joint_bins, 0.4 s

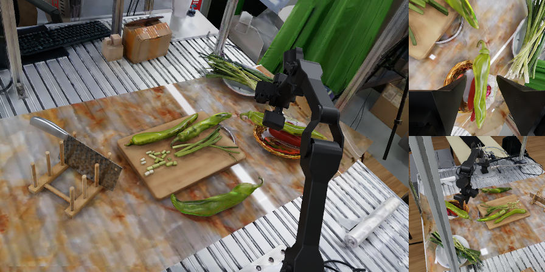R joints -34 137 132 -63 0 -78, 455 -311 128, 31 -21 -93, 64 -68 37, 56. Camera -28 479 804, 48 -53 -69, -55 -80 23

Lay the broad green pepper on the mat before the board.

124 135 123 139 134 137 165
